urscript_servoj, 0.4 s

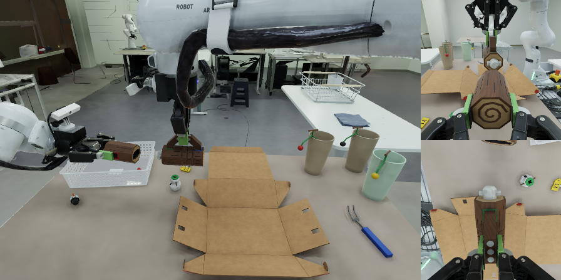R joints 40 16 12 -79 -5 93 -36, 422 68 264, 0 0 -100, 100 -3 0, 16. L joints -31 12 49 -128 -74 67 140, 450 265 205, -15 -99 -3, -99 15 5, 51. Camera -99 -21 540, 88 4 -47, 5 -100 1
servoj([0.6969, 0.2826, 0.2080, -1.3763, -0.0792, 1.6314, -0.6290]) # right
rq_move(207) # right
servoj([-0.5330, 0.2129, 0.8553, -2.2262, -1.2942, 1.1762, 2.4430]) # left
rq_move(107) # left

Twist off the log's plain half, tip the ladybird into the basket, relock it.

rq_move(255) # right
servoj([-0.5774, 0.1758, 0.7845, -2.2891, -1.3710, 1.2138, 2.4562]) # left
rq_move(224) # left
